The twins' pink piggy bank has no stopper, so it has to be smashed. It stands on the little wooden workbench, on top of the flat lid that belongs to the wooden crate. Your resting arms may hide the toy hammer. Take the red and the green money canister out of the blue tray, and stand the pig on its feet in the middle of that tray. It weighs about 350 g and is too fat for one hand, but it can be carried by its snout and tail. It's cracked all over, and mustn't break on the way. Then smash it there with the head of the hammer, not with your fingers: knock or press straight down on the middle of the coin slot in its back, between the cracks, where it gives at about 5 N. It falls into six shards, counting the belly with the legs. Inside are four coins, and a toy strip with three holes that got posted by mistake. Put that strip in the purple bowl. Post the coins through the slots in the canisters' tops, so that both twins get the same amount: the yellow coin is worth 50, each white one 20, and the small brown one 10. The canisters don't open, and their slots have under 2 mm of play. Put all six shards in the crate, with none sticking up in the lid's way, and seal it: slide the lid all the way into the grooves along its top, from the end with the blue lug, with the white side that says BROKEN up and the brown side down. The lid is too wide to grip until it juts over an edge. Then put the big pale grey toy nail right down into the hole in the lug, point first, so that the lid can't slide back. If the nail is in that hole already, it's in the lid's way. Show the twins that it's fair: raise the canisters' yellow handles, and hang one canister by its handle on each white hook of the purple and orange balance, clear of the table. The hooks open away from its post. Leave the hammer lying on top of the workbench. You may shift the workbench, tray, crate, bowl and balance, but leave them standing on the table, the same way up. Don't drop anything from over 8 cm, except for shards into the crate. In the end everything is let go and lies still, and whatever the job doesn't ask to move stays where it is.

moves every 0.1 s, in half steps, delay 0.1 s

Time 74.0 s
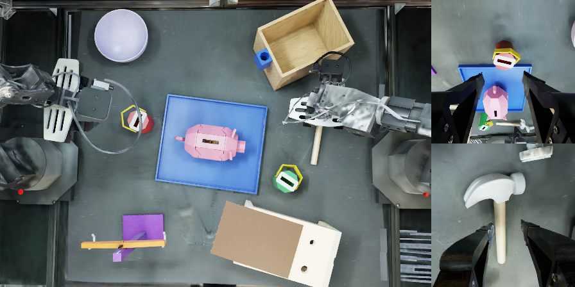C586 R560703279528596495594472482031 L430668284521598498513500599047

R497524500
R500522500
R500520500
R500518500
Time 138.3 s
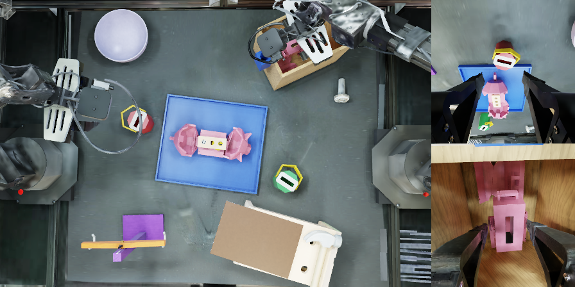C586 R547696327500600503459497591045 L430668284521598498513500599046

hold
hold
hold
R503500500502500499514
R502500499500500500506
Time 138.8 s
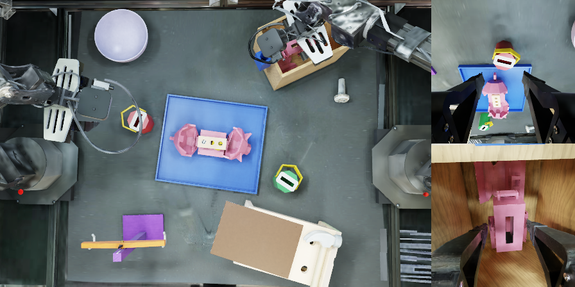C586 R547697327500600503459497591046 L430668284521598498513500599046

hold
hold
hold
hold
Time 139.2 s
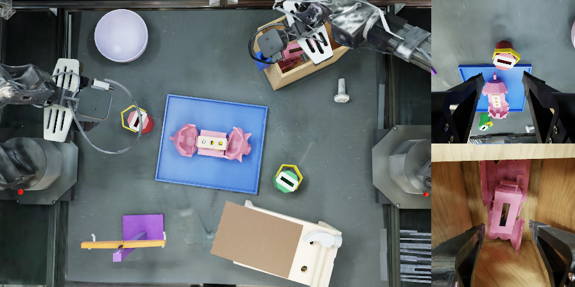C586 R548697327500600503459497591051 L430668284521598498513500599046

hold
R497470502
R495440504502500503500
R492406509505500503500
R491386507507500505500
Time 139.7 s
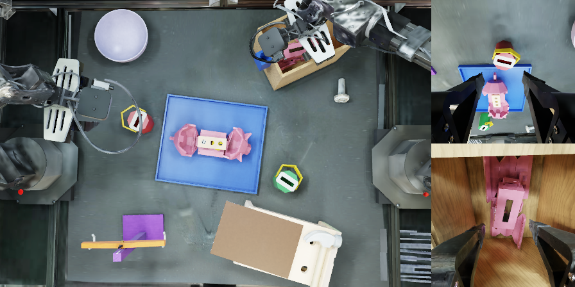C586 R548693326501600502459499591051 L430668284521598498513500599046

R484392490505494503500
R475400471505488503500
R464436447502480503500
R456466431501474502500
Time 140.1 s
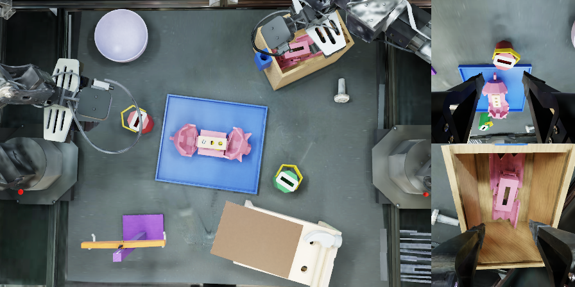C586 R547678324500600503456498590051 L430668284521598498513500599046

R454484429501472502500
R455492423501472502500
R457494422501472502500
R457492427501474502500
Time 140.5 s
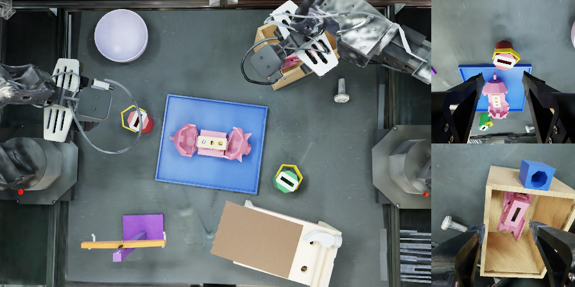C586 R540676312500600502443498582051 L430668284521598498513500599046

R456492428501474502500
R456492425501472502500
R459492428501474502500
R456494425501474502500
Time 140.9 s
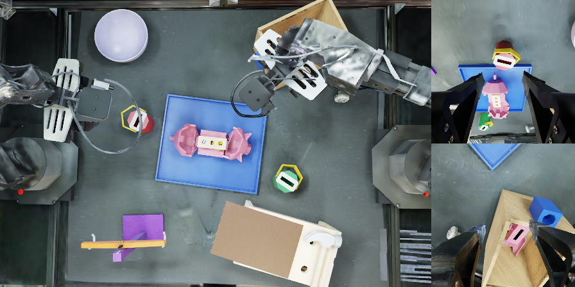C586 R533676301499600502432498573051 L430668284521598498513500599046

R455496426501474502500
R454498429501474502500
R452500426501472502500
R451504424501472502500
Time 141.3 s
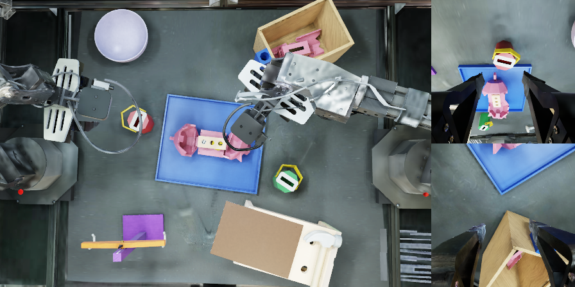C586 R526676289499600502422498562051 L430668284521598498513500599046

R451502429501472502500
R453512430501474502500
R454520432501476502500
R455522436502476503500
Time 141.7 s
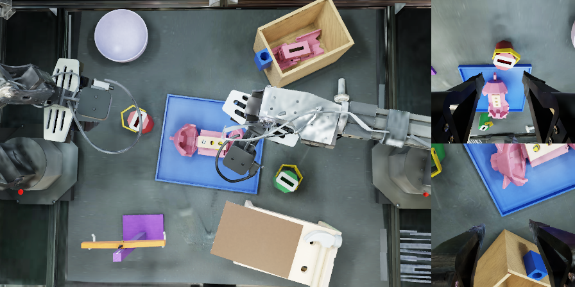C586 R520678277499600502414499550051 L430668284521598498513500599046

R468514456502482503500
R477518467501488502500
R480524475501490502500
R480526475501490502500
